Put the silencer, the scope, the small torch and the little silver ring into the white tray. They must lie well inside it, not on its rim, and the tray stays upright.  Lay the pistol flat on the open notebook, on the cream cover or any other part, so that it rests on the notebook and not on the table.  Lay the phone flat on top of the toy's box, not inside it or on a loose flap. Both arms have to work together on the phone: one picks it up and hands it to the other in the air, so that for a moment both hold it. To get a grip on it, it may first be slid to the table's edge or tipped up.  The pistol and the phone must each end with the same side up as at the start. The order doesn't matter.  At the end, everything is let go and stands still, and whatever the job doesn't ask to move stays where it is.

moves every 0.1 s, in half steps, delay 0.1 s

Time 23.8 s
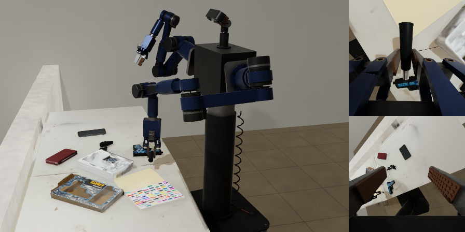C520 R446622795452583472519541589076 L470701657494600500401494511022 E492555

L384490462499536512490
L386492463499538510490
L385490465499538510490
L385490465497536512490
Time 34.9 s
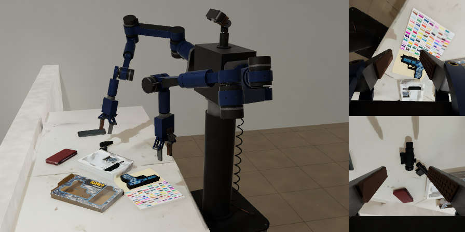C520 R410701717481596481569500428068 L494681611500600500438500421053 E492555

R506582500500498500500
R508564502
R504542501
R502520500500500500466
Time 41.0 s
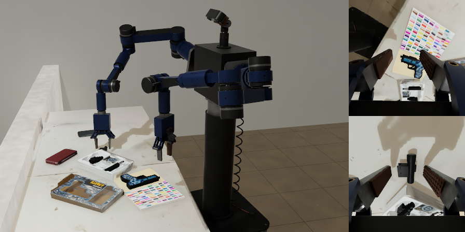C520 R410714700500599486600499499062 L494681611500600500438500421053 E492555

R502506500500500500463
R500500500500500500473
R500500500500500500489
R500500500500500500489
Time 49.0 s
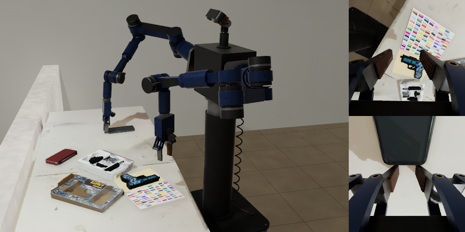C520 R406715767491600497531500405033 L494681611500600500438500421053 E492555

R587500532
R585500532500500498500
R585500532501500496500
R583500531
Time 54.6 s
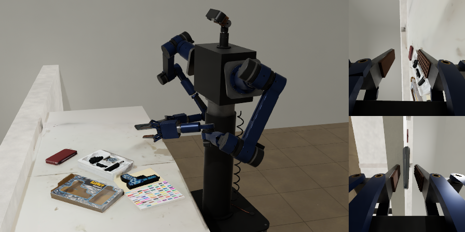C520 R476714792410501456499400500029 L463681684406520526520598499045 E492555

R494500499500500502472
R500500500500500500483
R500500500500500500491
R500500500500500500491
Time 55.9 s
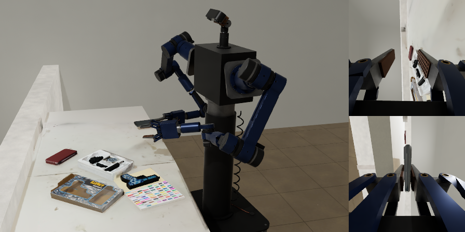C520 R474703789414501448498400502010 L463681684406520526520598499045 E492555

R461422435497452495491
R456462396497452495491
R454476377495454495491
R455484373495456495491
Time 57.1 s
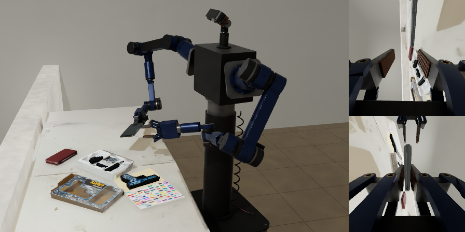C520 R449688716497499400480402501010 L463681684406520526521598499045 E492555

R478490424496476499491
R487492453498486501491
R495496478498492500491
R498498493
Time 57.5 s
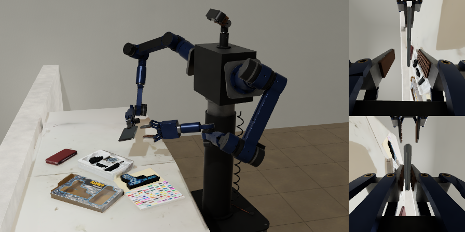C520 R445687705511497401479402500010 L463681683405520526521598499045 E492555

hold
hold
hold
L478508498500500500491
L453518496500500500491
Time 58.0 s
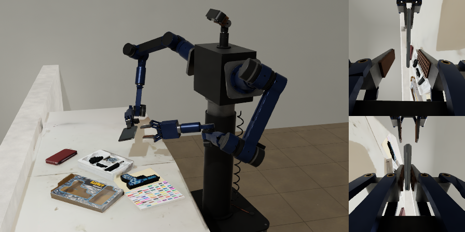C520 R445687705511497401479402501010 L462683683405520525521598500043 E492555

L447516499500500502486
L451512504500500502492
L461510508498500500495
L467506508
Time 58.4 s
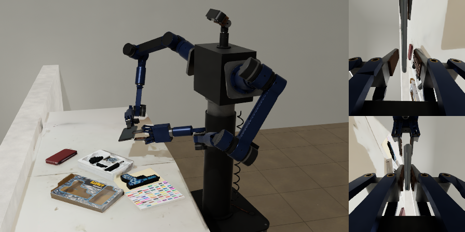C520 R445687705511497401479402501010 L452686683405520525521598499029 E492555

L482502506500502500471
L495500503500502500471
L498500500500500500482
L500500500500500502491
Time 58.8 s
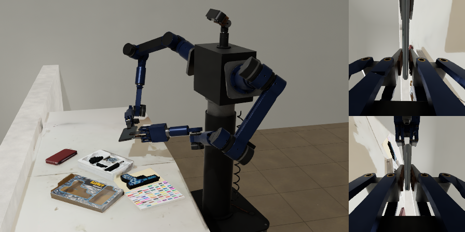C520 R445687705511497401479402500010 L449686684406520526521598500010 E492555

L500500500500500500491
L500500500500500500491
hold
hold
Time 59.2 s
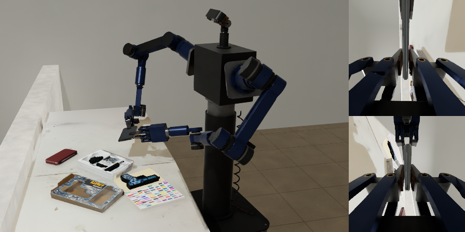C520 R445687705511497401479402501010 L449686684406520526520598499010 E492555

hold
hold
R500500500500500500525
R500500500500500500525
R500500500500500500522
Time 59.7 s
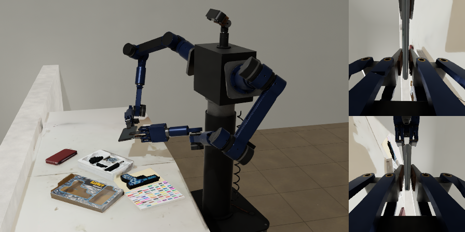C520 R445687705511497401479402501029 L449686684405520526520598499010 E492555

R500500500500500500505
hold
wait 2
R496500538
R490502578
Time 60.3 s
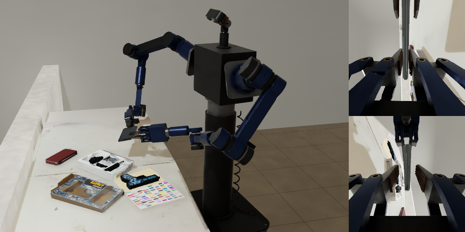C520 R445686707512496401479402502034 L449686684405520526520598499010 E492555

R478500610502502500520 L493500471500488498491
R470492624502502500520 L487502445501478496491
R462488622502500500513 L479504412503468495491
R460484614 L473504388506458493491
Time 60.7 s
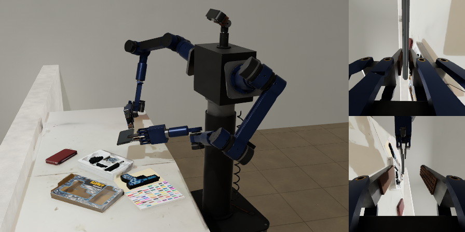C520 R440684731511496401478402502053 L447687672403523511523597503010 E492555

R472488577 L471504381506454491491
R484494545 L473502381504454491491
R493498521 L471500379504456493491
R497500505 L471500379506454493491
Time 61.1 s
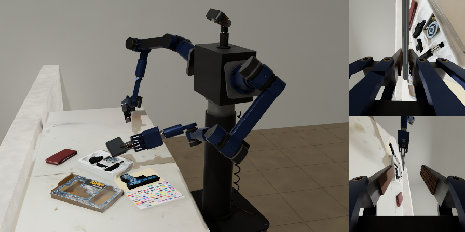C520 R435682742511496401479402501053 L441689645407529479526595516010 E492555

L469500379504454493491
L469500380504454493491
L469498379504454493491
L469498379504454493491
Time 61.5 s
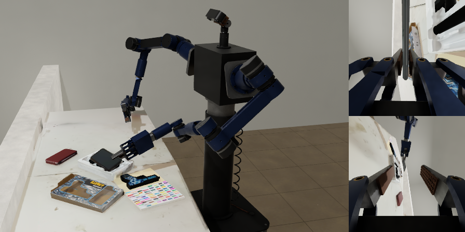C520 R435682742511496401479402501053 L435690618422536449525593528010 E492555

L470502377506452493491
L469502379506452493491
L480528427503472497491
L490556473500490500491
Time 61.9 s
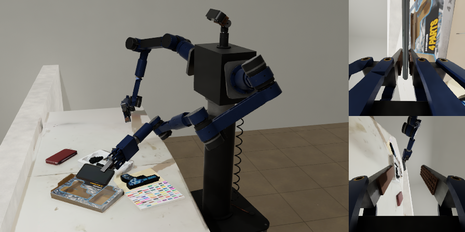C520 R435682742511496401479402501053 L429692595442541429518591538010 E492555

L502556492
L502536499
L500516500
L500506500
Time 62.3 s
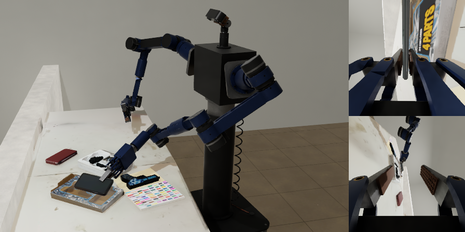C520 R435682742511496401479402501053 L429701595443542429518591538010 E492555

hold
hold
hold
L500500500500500500514
L500500500500500500506
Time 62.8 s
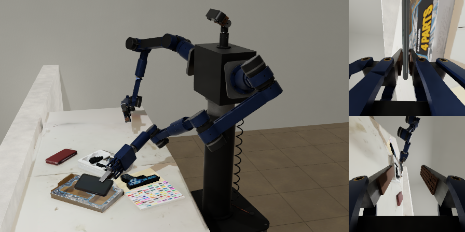C520 R435682742511496401479402501053 L429701594443541429518591538010 E492555

hold
hold
hold
hold
L500500500500500500514
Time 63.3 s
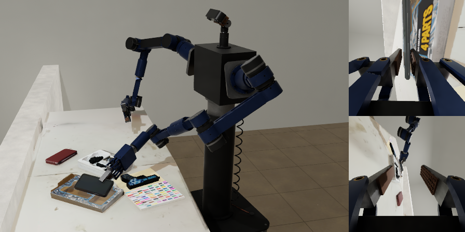C520 R435682742511496401479402501053 L429701594443541429518591538017 E492555

L500502500500500500514
L506504510500500500510
L510504519
L510502525
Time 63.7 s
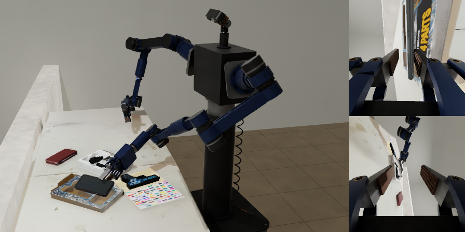C520 R435682742511496401479402501053 L430701597443541429518591538029 E492555

L511502528
L513500528
L513496528
L516468535
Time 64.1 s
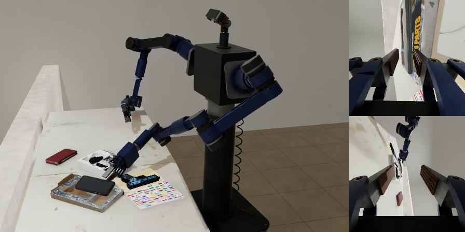C520 R435682742511496401479402501053 L432701602443541429518591538029 E492555

L519440540
L540428504500506500516
L563428464500512500516
L575444426500514500512
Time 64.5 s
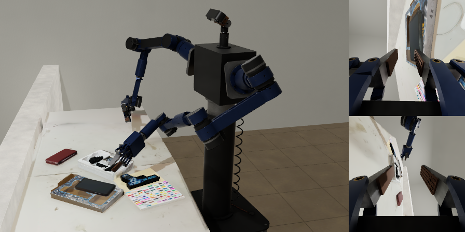C520 R435682743511496401479402501053 L441687605440541432520591538042 E492555

L580458411500516500500
L584464404500516500500
L582464403500516500500
L582462403498516500516
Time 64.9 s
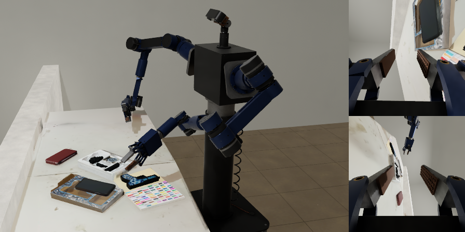C520 R436682743510496401479402501053 L458678587431541440524591535044 E492555

L584462402498514500516
L581466409500512498512
L575468414499512498500
L553476437498508500500
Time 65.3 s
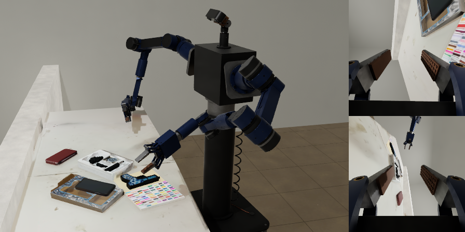C520 R436682743510496401479402501053 L474671570425542449528590532059 E492555

L533486457498504500500
L515494483
L506500491
hold
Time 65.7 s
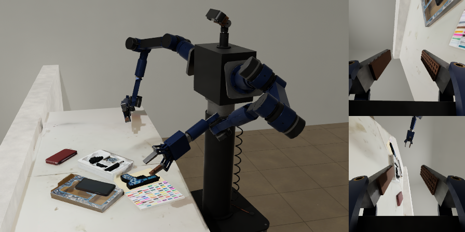C520 R435682742511496401479402501053 L479669563424541449529591531059 E492555

hold
hold
hold
hold
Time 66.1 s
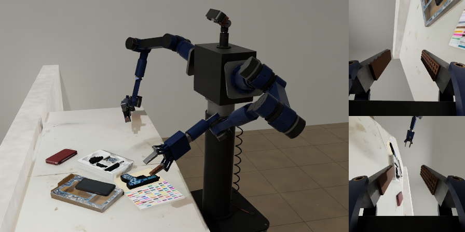C520 R435682742511496401479402501053 L479669563424541449529591531059 E492555

hold
hold
hold
hold
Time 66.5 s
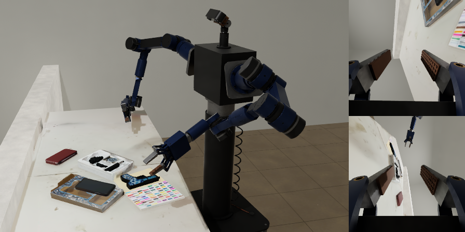C520 R435682742511496401479402501053 L479669563424541449529591531059 E492555

hold
hold
hold
hold
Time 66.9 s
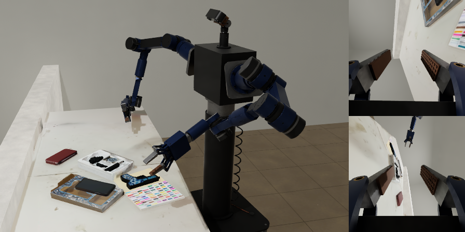C520 R435682742511496401479402501053 L479669563424541449529591531059 E492555

done
